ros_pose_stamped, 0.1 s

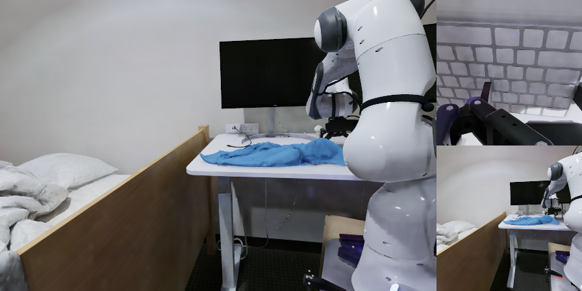R 666 133 9, 38 -5 -92, -20 97 -14, 88. Camera -525 116 300, 84 48 -24, 49 -87 -5
pose: {position: {x: 0.6663, y: 0.1330, z: 0.0085}, orientation: {x: -0.110, y: 0.975, z: -0.049, w: 0.187}}
gripper: {position: 0.0880}

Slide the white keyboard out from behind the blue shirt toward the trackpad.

pose: {position: {x: 0.6699, y: 0.1270, z: 0.0104}, orientation: {x: -0.109, y: 0.974, z: -0.051, w: 0.191}}
